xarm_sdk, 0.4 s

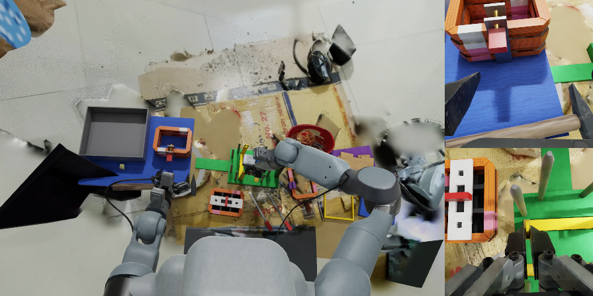R 447 -62 127, -3 44 -90, 100 -5 -6, 5. L 410 212 231, 79 -13 -60, -14 -99 2, 101. Camera 71 31 1518, 33 1 -95, 6 -100 1
right.set_servo_cartesian([446.9, -62.5, 126.9, -175.9, -26.1, 85.3])
right.set_gripper_position(46)
left.set_servo_cartesian([409.7, 211.9, 230.7, 177.8, -53.0, -6.5])
left.set_gripper_position(850)

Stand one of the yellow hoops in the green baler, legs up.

right.set_servo_cartesian([444.7, -55.1, 120.5, -178.8, -21.7, 86.5])
right.set_gripper_position(0)
